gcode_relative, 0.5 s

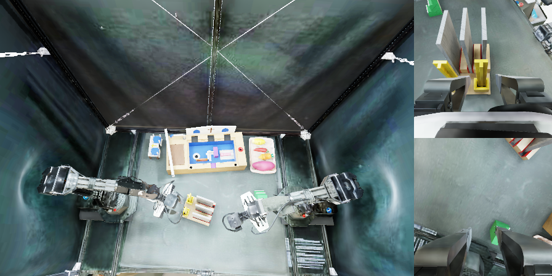R -69 -185 239, 2 -1 -100, 90 43 2, 28. L -39 134 149, -22 -68 -70, -95 31 0, 38. Camera -198 29 1249, 43 -2 -90, 2 -100 3

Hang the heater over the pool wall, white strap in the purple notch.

T1 G91 G1 X50.9 Y19.7 Z-16.5 A-0.8 B-0.4 C9.2 S28.9
T2 G91 G1 X0.4 Y-0.3 Z0.1 A0.0 B0.0 C0.0 S38.0
